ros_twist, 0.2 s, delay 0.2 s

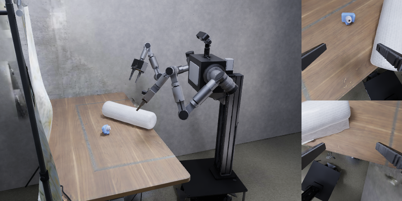R 602 -270 246, 43 21 -88, 43 -90 0, 92. L 604 270 222, 55 -26 -80, -43 -90 0, 92. Base. Head 0 46. Camera 778 1844 841, -14 -93 -34, -99 15 0

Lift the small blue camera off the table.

right_twist: {linear: {x: 0.000, y: 0.000, z: 0.000}, angular: {x: 0.00, y: 0.00, z: 0.00}}
right_gripper: {position: 0.092}
left_twist: {linear: {x: 0.000, y: 0.000, z: 0.000}, angular: {x: 0.00, y: 0.00, z: 0.00}}
left_gripper: {position: 0.092}
cmd_vel: {linear: {x: 0.047, y: 0.005}, angular: {z: -0.04}}
head: {pan: 0.00, tilt: 0.00}
